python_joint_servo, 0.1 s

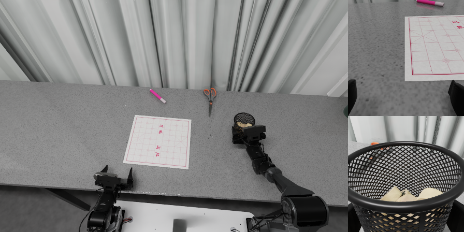R joints 6 83 -31 -9 -29 0, 396 -253 88, 93 17 -32, 21 -97 8, 84. L joints -2 -1 2 -1 21 3, 173 299 41, 94 -1 -34, -4 -100 -8, 100. Camera -116 43 905, 56 3 -82, 6 -100 0
right.servo_j([0.102, 1.448, -0.545, -0.150, -0.507, -0.009])
right.gripper.move(0.084)
left.servo_j([-0.030, -0.010, 0.031, -0.020, 0.373, 0.056])
left.gripper.move(0.100)

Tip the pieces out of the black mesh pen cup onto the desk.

right.servo_j([0.194, 1.412, -0.629, -0.272, -0.296, 0.020])
right.gripper.move(0.060)
